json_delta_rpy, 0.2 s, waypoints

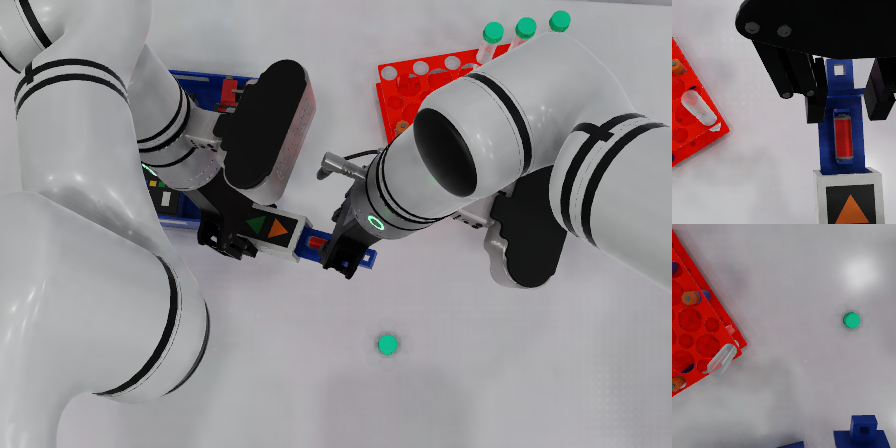R 359 29 227, 7 25 -96, -93 36 3, 25. L 383 106 173, -12 -26 -96, -93 37 2, 38. Camera 172 31 932, 27 0 -96, 0 -100 0

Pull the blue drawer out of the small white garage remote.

{"right": {"position": {"x": -0.7, "y": 2.6, "z": -0.1}, "rotation": {"roll": 0.1, "pitch": 0.2, "yaw": 0.0}, "grip": 0.41}, "left": {"position": {"x": 0.1, "y": 0.1, "z": 0.0}, "grip": 0.00}}
